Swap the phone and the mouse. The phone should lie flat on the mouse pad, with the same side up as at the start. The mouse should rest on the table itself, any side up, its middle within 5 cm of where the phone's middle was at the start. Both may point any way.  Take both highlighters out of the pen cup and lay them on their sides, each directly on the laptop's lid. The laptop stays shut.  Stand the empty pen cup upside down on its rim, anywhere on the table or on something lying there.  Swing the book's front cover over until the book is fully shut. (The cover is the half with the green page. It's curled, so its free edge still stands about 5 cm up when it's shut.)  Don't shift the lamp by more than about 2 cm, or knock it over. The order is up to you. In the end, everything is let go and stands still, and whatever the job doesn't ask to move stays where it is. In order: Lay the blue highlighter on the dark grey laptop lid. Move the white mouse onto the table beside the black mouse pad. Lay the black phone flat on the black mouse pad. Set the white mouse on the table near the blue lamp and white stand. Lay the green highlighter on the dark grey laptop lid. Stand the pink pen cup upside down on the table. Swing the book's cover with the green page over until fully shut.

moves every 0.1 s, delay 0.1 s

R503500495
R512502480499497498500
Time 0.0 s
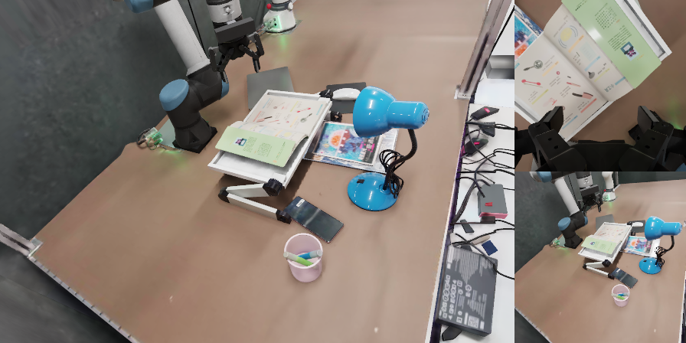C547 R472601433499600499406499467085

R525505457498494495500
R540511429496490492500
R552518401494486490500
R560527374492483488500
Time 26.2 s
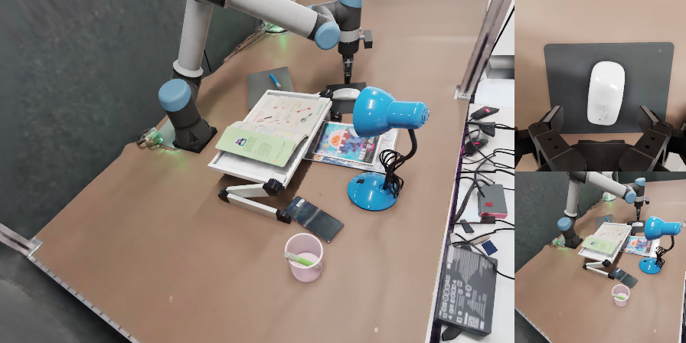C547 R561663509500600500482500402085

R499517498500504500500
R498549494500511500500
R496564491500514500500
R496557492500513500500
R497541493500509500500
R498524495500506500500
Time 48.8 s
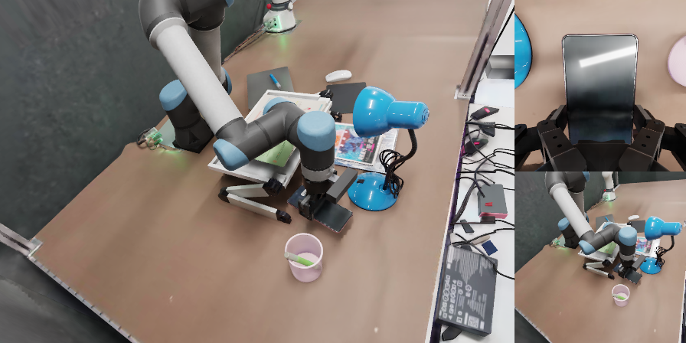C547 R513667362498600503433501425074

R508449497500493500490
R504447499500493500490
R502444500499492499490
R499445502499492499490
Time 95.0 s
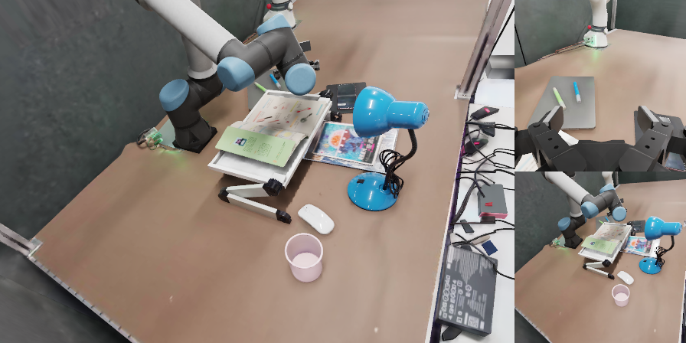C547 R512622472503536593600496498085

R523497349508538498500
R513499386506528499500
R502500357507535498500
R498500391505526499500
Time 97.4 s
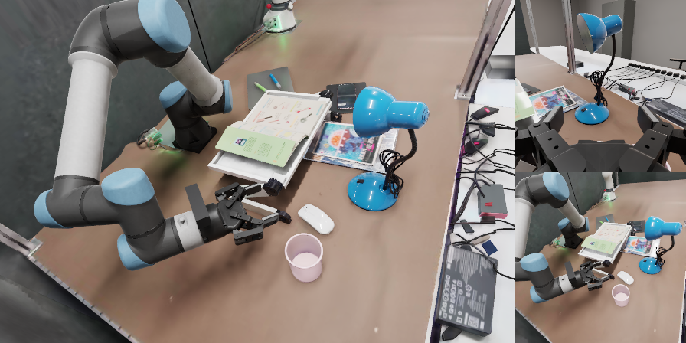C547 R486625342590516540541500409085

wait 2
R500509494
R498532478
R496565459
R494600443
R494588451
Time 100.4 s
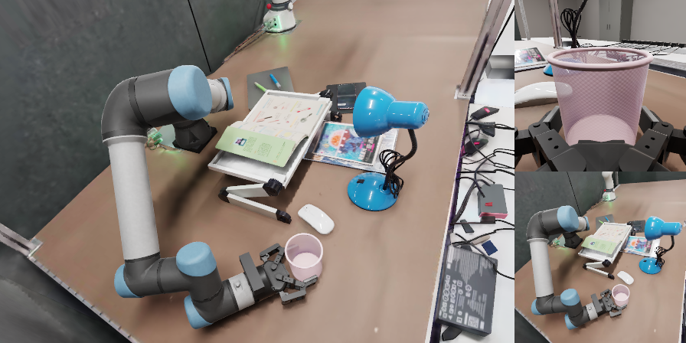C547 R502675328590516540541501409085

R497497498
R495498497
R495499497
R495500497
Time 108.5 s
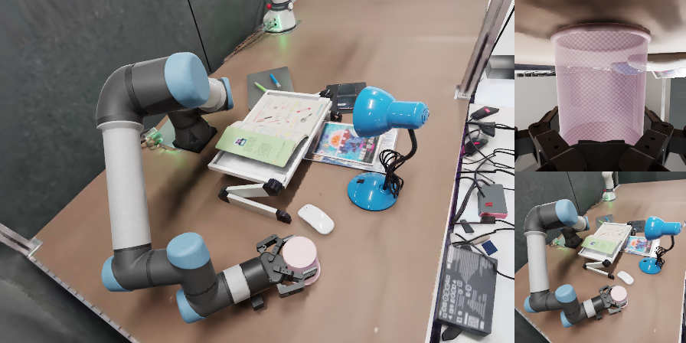C547 R502663328590515541459499591085

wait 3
R482486493
R465473485
R449461479
R439452475
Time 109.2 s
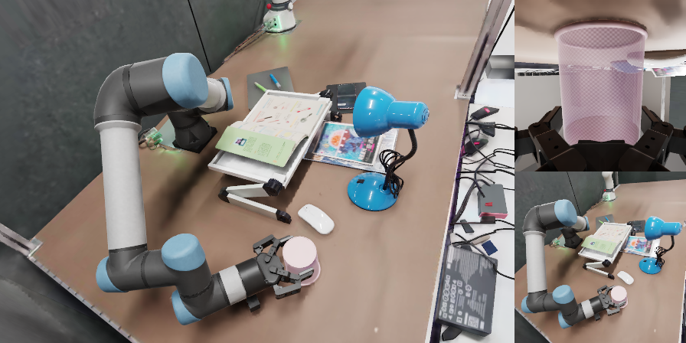C547 R499661327590514541459499591085

R437447492493496497465
R438444510488493495465
R441443529482489493465
R443443543479486491490
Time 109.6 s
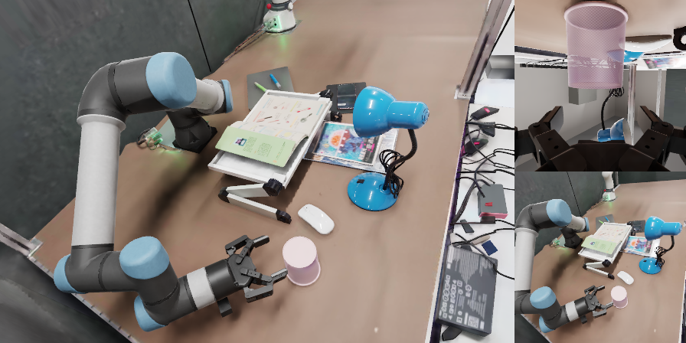C547 R484650324589515542457504590080

R458456537483489493476
R472470528488492495491
R484482517493495497500
R492490510496497498500
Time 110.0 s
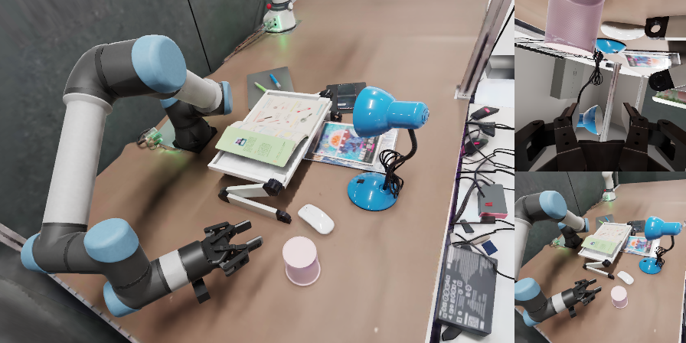C547 R473639332586516548449519584050

R496495505
R498497503
R499498502
hold
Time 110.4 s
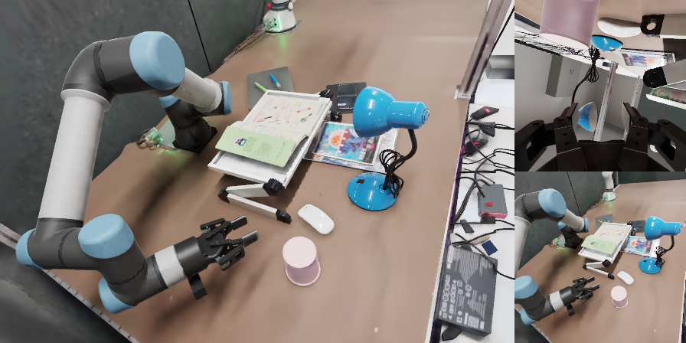C547 R472637333585516550448522583050

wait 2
R501500501499500500500
R502498507495498499500
R503496516489494497500
R504494527482490495500
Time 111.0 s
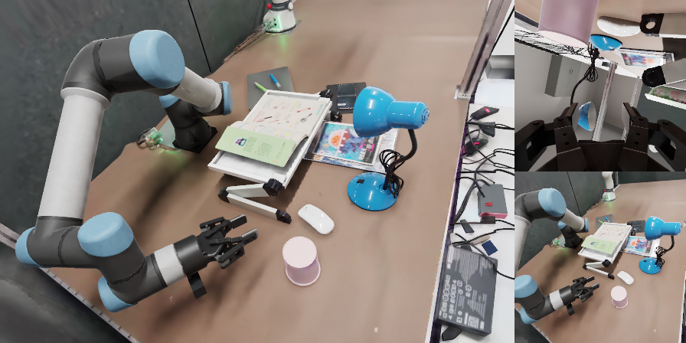C547 R472636334585516550448523582050

R504491538475485492500
R504490549468480489500
R504489558463476486500
R502490565459472484500
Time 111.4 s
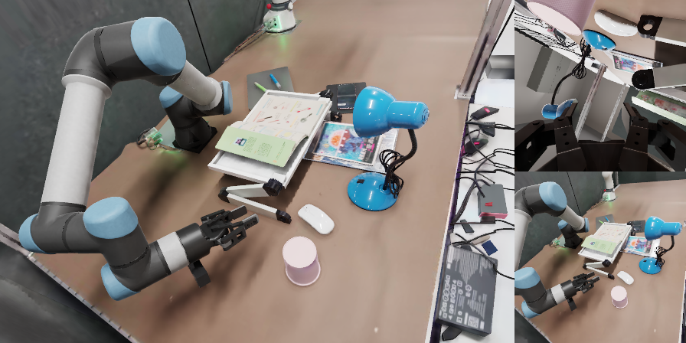C547 R472634342581521555441541570050

R501491570456468482500
R498493574455465480500
R495495575455463479500
R493498574456462479500
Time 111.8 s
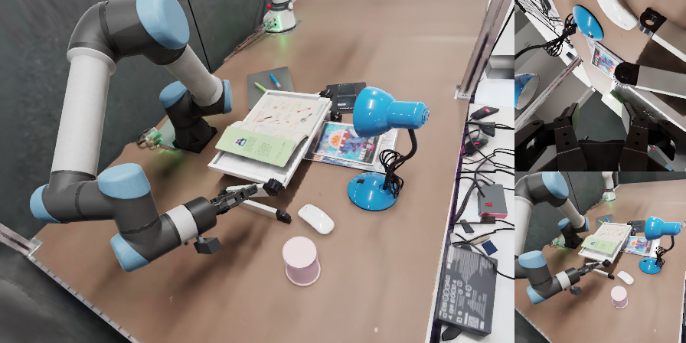C547 R472632359569532565436569534050

R490500571459461479500
R489502567462462479500
R488504561466463480500
R488505554470466482500
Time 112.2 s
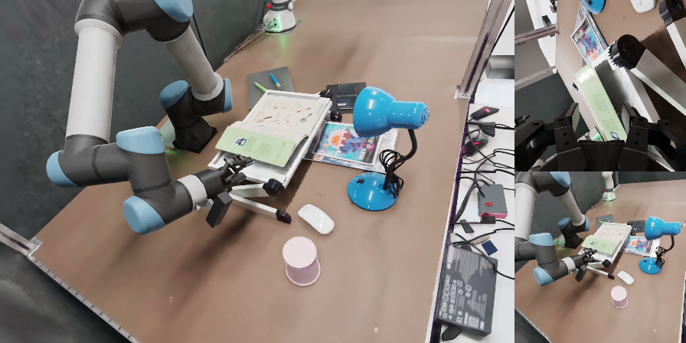C547 R469631376554545571447584488050

R489505546474470484500
R490505537479475488500
R493504527485481491500
R496503517491488494500
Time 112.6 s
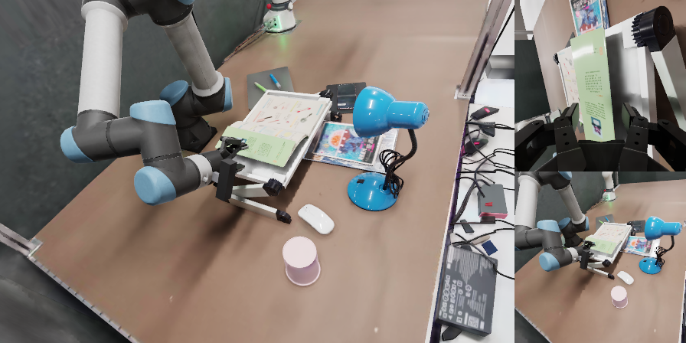C547 R466632388543554572466584458050

R498502509495493497500
R500501505497496498500
R500501502
hold
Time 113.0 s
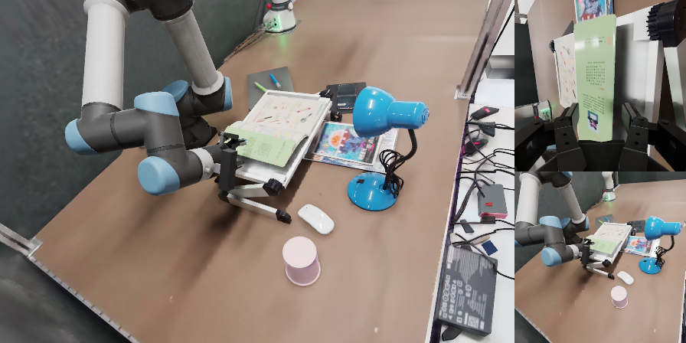C547 R465633391539557572472582450050

hold
hold
hold
hold
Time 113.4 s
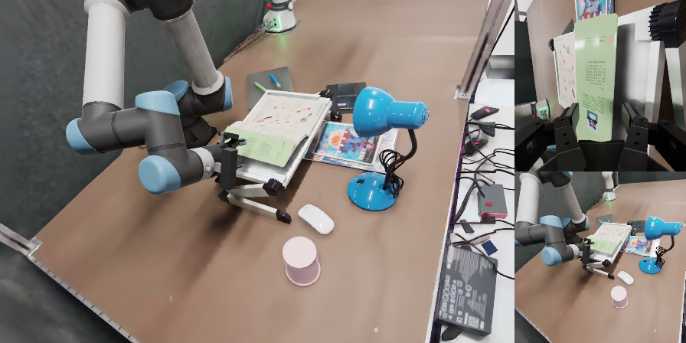C547 R466633391539558572473582449050

hold
R503504504
R505507508
R507510512
R509512515
R509513517
R510514517
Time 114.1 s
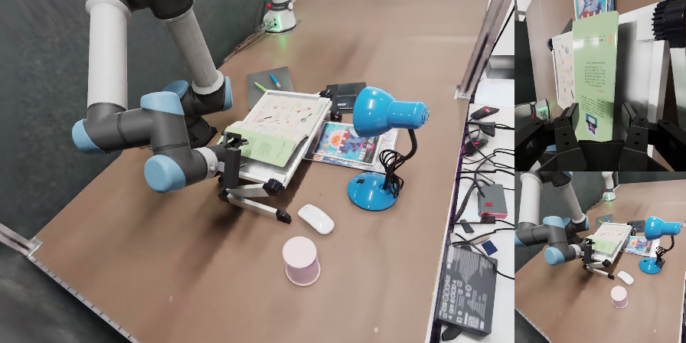C547 R467635393539557572473582449050

R510514518
R510514517
R513491524499501501493
R517467530497501502493
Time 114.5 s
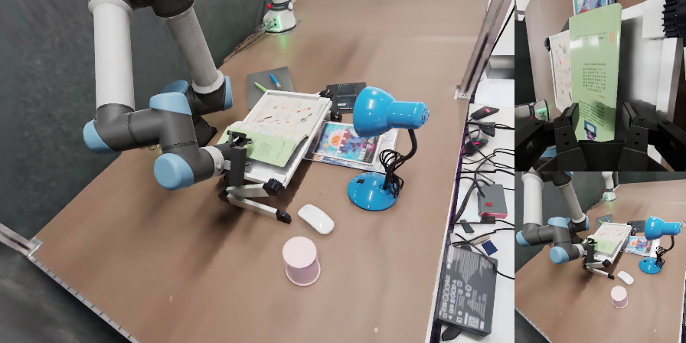C547 R469638398539557572473582449050

R520450536492501505483
R523440541488500507483
R523444543482500510485
R522451543477500513487
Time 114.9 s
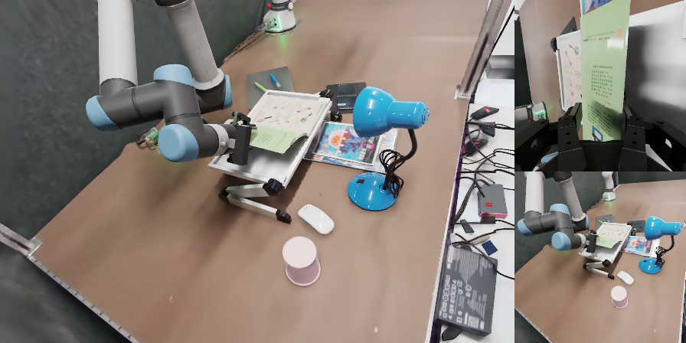C547 R474629405537563569470578445040

R519463537478500512494
R516474531479500511500
R513481526482500509500
R512486522484500508500
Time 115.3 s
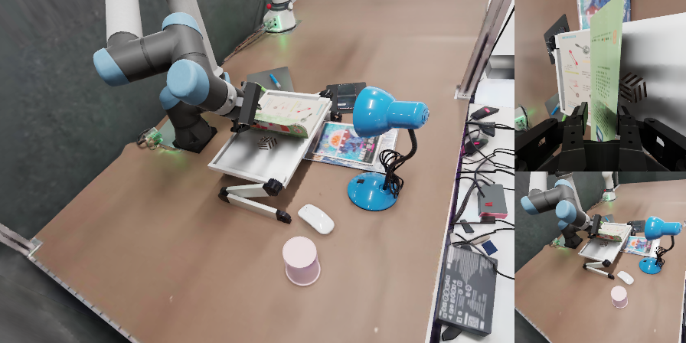C547 R479619415530577556463563432031

R510489518487501507500
R509491518488501507500
R509493518488501507500
R510493519487500507500
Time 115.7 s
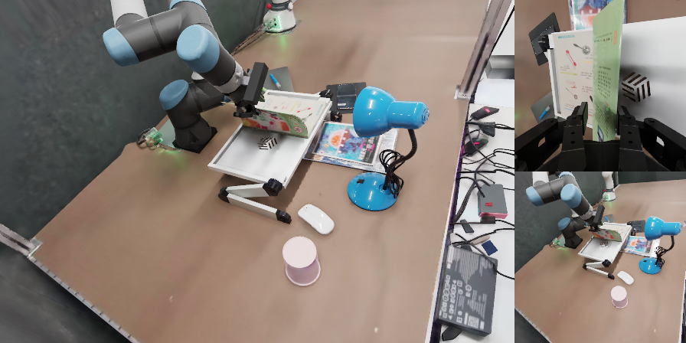C547 R481616419525585546459552425031

R510494519487500507500
R509495517488500506500
R510496518488500506500
R510497518488500506500
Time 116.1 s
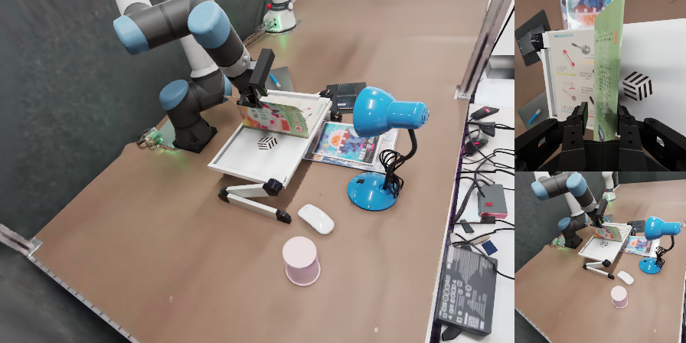C547 R484615424520591537457542420031

R510497519488500507500
R511498520487500507500
R509498518488500507500
R510499518488500506500
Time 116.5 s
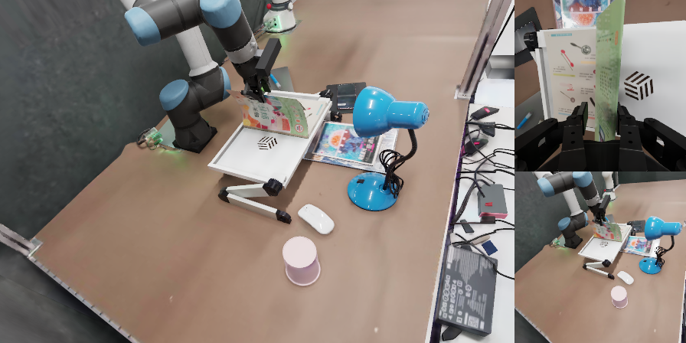C547 R486614428514595527455531416031

R510500518488500506500
R510501519487501507500
R511502520487501507500
R509502518488501506500
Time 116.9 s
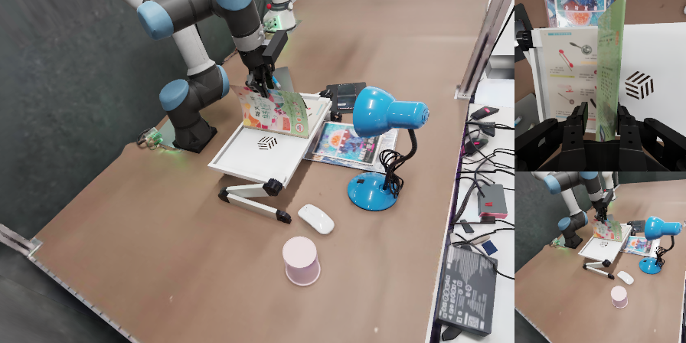C547 R488614433509598517454520414031

R510503518488500506500
R510504518488500506500
R510505519487500507500
R510507519487500507500
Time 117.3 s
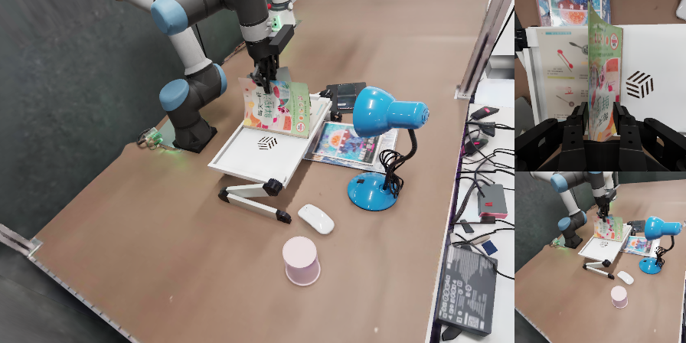C547 R491614437504600507453508412031

R509507517488500507500
R509508517488500507500
R509509517488500507500
R510511517488500507500
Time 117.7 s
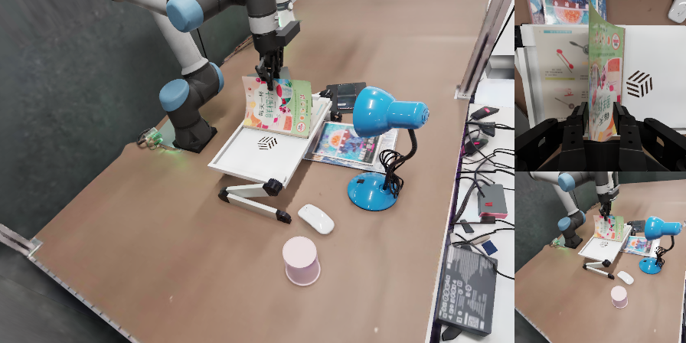C547 R493616442498600496453496412031

R510512518487500507500
R509511516489500507500
R509512516488500507500
R509513515488500507500
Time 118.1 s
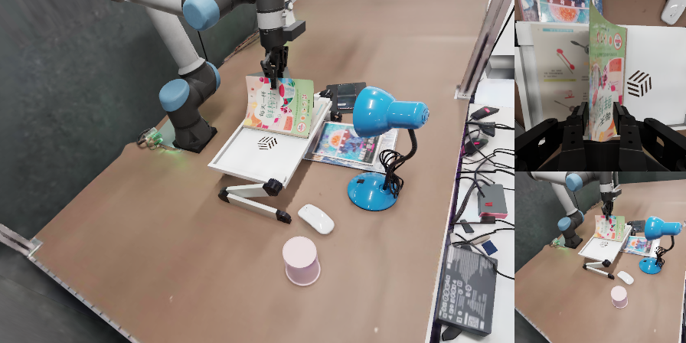C547 R495618446493599486453484413031

R509514515488501507500
R510514516487501507500
R509513514488500507500
R509514514488500507500
